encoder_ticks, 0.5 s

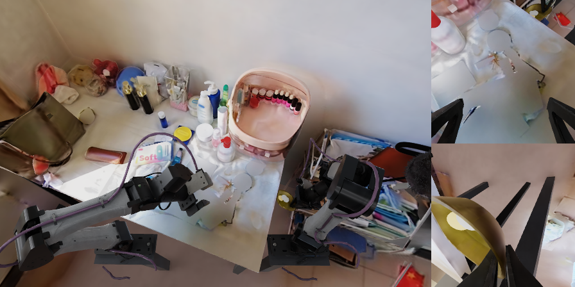R joints -28 100 36 -47 -21 -23, 154 -325 -15, -13 46 -88, -19 -88 -44, 7. L joints -60 63 44 -30 3 4, 149 36 165, 29 -59 -75, -90 -43 -2, 89. Camera -137 -22 972, 50 1 -86, 1 -100 -1
1730,3181,2455,1513,1815,1789,7,1370,2764,2549,1710,2077,2094,89

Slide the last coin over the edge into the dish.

1730,3181,2455,1513,1815,1789,0,1377,2750,2548,1696,2092,2104,89
